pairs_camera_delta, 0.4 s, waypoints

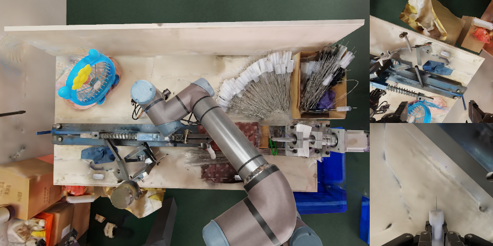R -108 -89 958, 7 2 100, -74 67 4, 16. L -338 302 566, -10 -43 90, -94 34 6, 87. Camera 965, -5 0 -100

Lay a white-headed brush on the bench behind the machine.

R: position x=+2 y=+3 z=-39 rotation rx=-0.5 ry=+0.2 rz=+1.9 grip=-15
